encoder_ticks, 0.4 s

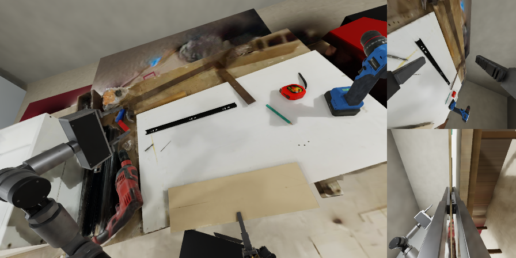R joints 82 -84 -139 -72 47 -38 49, 297 -47 40, 92 38 0, -1 1 -100, 3. L joints -99 -96 99 -139 7 94 -93, 511 384 202, 81 -7 -58, 58 2 82, 92. Camera 297 -35 606, 43 31 -85, 21 -95 -23
2985,1095,465,1230,2579,1613,2604,3,920,951,3179,468,2130,3116,995,92

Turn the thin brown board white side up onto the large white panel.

2967,1094,485,1182,2584,1646,2573,0,920,951,3179,468,2130,3116,995,92
